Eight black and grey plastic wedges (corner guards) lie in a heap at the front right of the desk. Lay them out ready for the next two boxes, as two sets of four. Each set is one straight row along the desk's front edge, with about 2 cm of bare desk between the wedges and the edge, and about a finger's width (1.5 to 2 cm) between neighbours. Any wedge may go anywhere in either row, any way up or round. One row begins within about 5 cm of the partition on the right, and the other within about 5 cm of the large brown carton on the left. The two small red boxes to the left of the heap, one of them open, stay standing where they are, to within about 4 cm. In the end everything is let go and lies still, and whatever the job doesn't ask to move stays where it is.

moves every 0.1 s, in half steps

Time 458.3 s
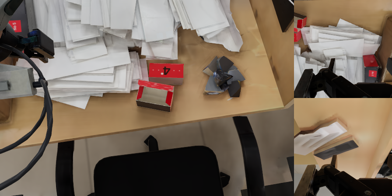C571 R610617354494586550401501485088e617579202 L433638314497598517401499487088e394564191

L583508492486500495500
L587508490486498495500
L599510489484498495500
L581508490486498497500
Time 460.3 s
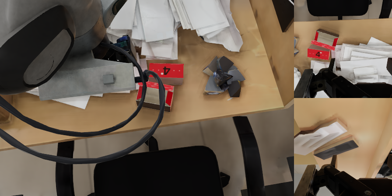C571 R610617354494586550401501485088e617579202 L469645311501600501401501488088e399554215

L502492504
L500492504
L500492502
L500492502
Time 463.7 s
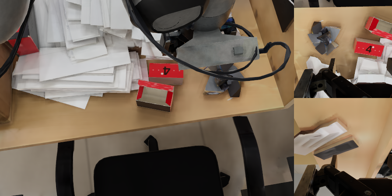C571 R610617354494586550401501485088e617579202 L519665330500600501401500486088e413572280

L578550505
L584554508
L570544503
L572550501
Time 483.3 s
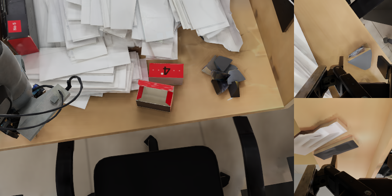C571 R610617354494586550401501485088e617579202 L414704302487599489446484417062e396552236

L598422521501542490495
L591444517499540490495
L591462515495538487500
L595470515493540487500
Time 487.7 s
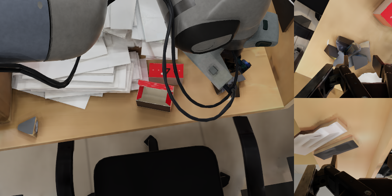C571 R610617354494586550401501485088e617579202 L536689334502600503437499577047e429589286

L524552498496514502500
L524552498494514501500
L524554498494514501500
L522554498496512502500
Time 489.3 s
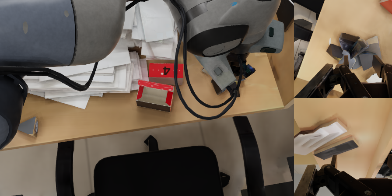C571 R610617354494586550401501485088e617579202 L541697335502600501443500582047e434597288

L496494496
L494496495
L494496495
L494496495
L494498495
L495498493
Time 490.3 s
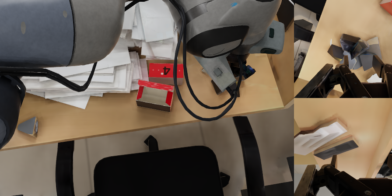C571 R610617354494586550401501485088e617579202 L540696334502600501443500582047e434596287

hold
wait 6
L500498500500504498500
L498498500502510496500
L494498499505520494500
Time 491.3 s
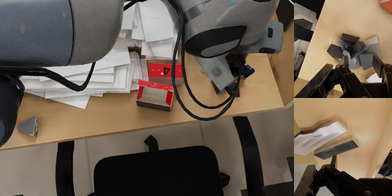C571 R610617354494586550401501485088e617579202 L541697335503600502445501583047e433595288

L488498499509530493500
L482498498513540489500
L478498500517548490500
L472496499519552488500
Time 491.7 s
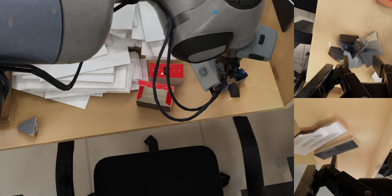C571 R610617354494586550401501485088e617579202 L540697335511599505461500592047e429591288

L472496499521554488500
L472494499521554488500
L474494498521554488500
L476492498521554488500
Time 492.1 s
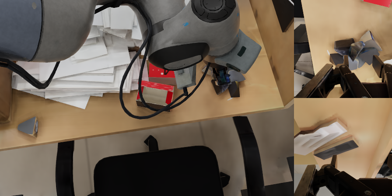C571 R610617354494586550401501485088e617579202 L536697335520597510485493599047e422587289

L478492498521554488500
L480492498521552488495
L482490498521552488495
L482490498521554488495
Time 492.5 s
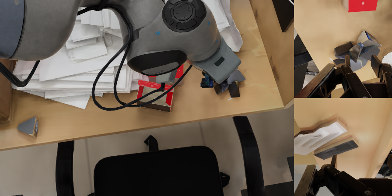C571 R610617354494586550401501485088e617579202 L533697334530595512510485598042e416584291

L484488499521554488500
L486488499521552488500
L488488501519548488500
L490488501517542488500
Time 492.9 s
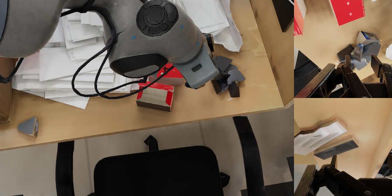C571 R610617354494586550401501485088e617579202 L530697334539592511532476592042e411583293

L494488501515536489500
L500490500513528491500
L506492501511522493500
L512492501507516495500
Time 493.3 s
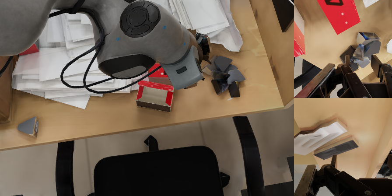C571 R610617354494586550401501485088e617579202 L528696334543590511541470586042e407583294

L516492501504510496500
L516492503504508496500
L516494505502506498500
L515496507502506498500
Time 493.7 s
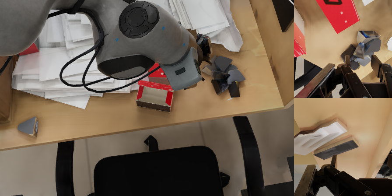C571 R610617354494586550401501485088e617579202 L528696333544589510544469584042e406583294

L513496507
L511500509
L509502509
L507504507
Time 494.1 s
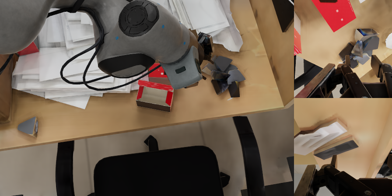C571 R610617354494586550401501485088e617579202 L529695334545589510545468583042e406584295

L506502505
hold
hold
hold
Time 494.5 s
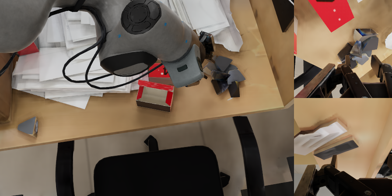C571 R610617354494586550401501485088e617579202 L530696334545589510545468583042e406585296

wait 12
L496500500
L500506502
L504514502504498502500
L514530503506500503500
L524538504508500503500
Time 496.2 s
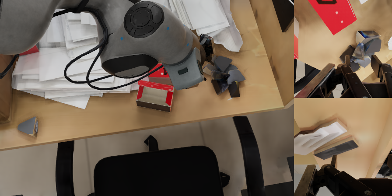C571 R610617354494586550401501485088e617579202 L530698334543590511547468582042e408585296

L528530505
L531530507
L529528509
L527532511
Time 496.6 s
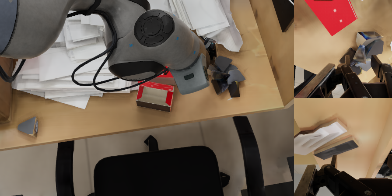C571 R610617354494586550401501485088e617579202 L532702334540591513548467581042e412586295

L523528508497498494500
L526530504497498494500
L526530504497498494500
L526530504497498494500
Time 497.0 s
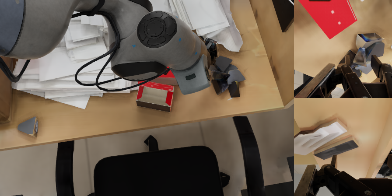C571 R610617354494586550401501485088e617579202 L533704335540591514548467581042e414588295

L526530502497498494500
L526530502497498494500
L524528502497498494500
L524524502497498492500
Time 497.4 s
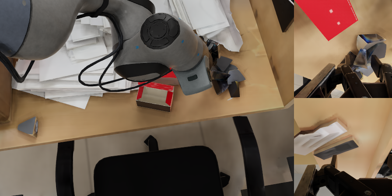C571 R610617354494586550401501485088e617579202 L534706335540591514548467581042e415589296

L522520502497498492500
L520518502495496493500
L518516500495496493500
L516516500497498494500
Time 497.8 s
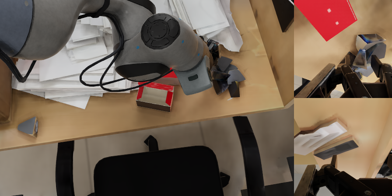C571 R610617354494586550401501485088e617579202 L534706336540590514548466581042e416590296

L516516500497498494500
L514514499497498494500
L512512499
L506506501
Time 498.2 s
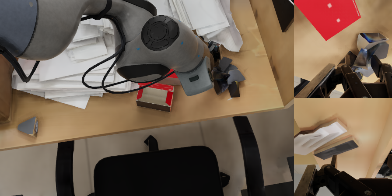C571 R610617354494586550401501485088e617579202 L536708335542590512546467582042e416593297

hold
L500496502
L498494502
L496494500
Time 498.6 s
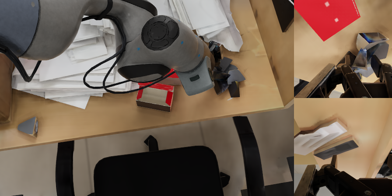C571 R610617354494586550401501485088e617579202 L537709336543589512546466582042e416594298

L496496498
L496496498
L494496497
L494496499
L494496499
L494496499
L494498499
L494500497
L494502497
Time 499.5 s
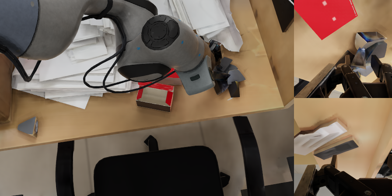C571 R610617354494586550401501485088e617579202 L537708336543589513546466582042e416593298

L494502495
L496502496
L496500498
hold
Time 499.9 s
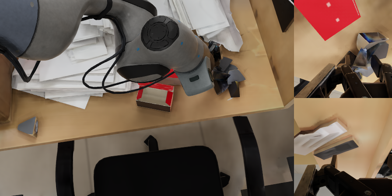C571 R610617354494586550401501485088e617579202 L536708335543589513546466582042e416593297

hold
hold
hold
L500500500500500500460
L500502500500500500460
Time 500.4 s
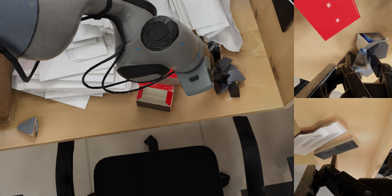C571 R610617354494586550401501485088e617579202 L536708336543589513546466582032e416593297

L500502500500500500460
L500502500500500500476
L502500500500500500479
L502500500500500500479
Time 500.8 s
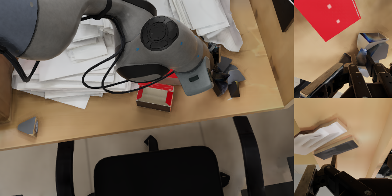C571 R610617354494586550401501485088e617579202 L536708336543590513546466582022e416593297

L502500500500500500479
hold
L500494500
L498486500
L494468497
L488450495
L469422487498502504490
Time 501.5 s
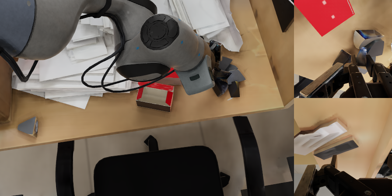C571 R610617354494586550401501485088e617579202 L536705336543589514546465582022e415590296

L448400481497502508490
L420382474501506514490
L398374470502508518490
L387394467504510520490
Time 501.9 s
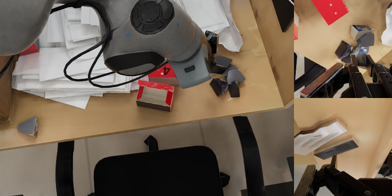C571 R610617354494586550401501485088e617579202 L529688333539591513548468582022e407579291

L385418465504510522490
L389440465504510522490
L418460474502510516490
L422470475503510514490
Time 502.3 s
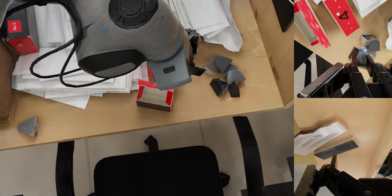C571 R610617354494586550401501485088e617579202 L514680328529595514554472580022e398568281

L420476474503510514490
L410476472502512516490
L423476481503510514490
L419478482505510514490
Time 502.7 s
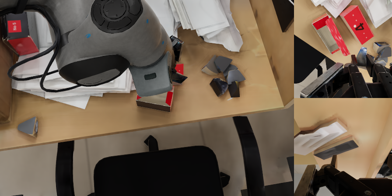C571 R610617354494586550401501485088e617579202 L503679324522597513558477578022e393562273

L417480482504510516490
L412482478504512516490
L427482485507510515490
L425484489509510515490
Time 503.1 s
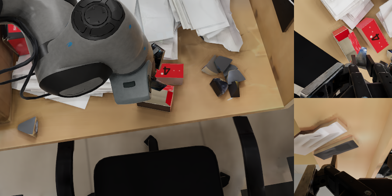C571 R610617354494586550401501485088e617579202 L490678319515598512562482576022e390557264

L423486489508510517490
L419486484506512517490
L440482494505512513490
L446482497505512509490
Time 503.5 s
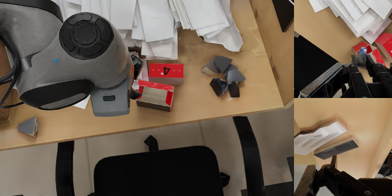C571 R610617354494586550401501485088e617579202 L475681315502599514567489574022e386555257

L450480493503510506490
L445480485502510504490
L463474486500510500490
L463476486498510498490
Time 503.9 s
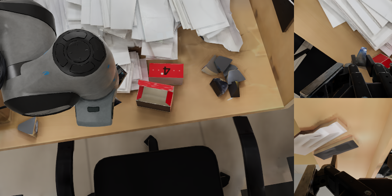C571 R610617354494586550401501485088e617579202 L463685312492599515570495571022e380555257

L461480486498510498490
L451488485500510500490
L467484491500508498490
L467486491502510498490
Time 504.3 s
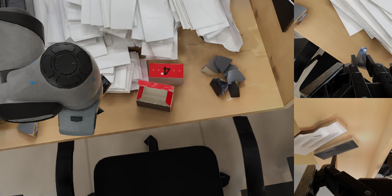C571 R610617354494586550401501485088e617579202 L452689308486598513572501569022e374556258

L463488492502510500490
L453494490504510502490
L468488495502508498490
L468490495502508498490
